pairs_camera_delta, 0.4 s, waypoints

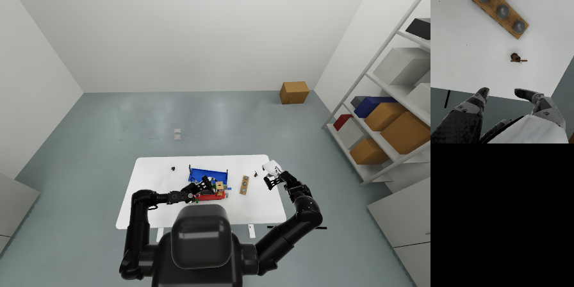R 332 195 1080, -9 47 88, -34 -84 42, 32, tips -1 123 194, 0 173 211, -15 121 160, -37 126 155, -59 132 151. L 15 287 1087, 85 36 39, -8 -64 77, 59, tips 5 92 199, 6 180 211, 18 115 159, 40 119 155, 62 123 151. Camera 1141, 2 -63 -77

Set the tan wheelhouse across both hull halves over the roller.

R: position x=+0 y=+0 z=+0 rotation rx=+0.0 ry=+0.0 rz=+0.1 grip=+6 thumb thumb_x=+0 thumb_y=+1 thumb_z=+0 index index_x=+0 index_y=-1 index_z=+0 | L: position x=+0 y=+3 z=+2 rotation rx=+3.4 ry=-0.5 rz=+0.4 grip=-45 thumb thumb_x=+0 thumb_y=+0 thumb_z=+0
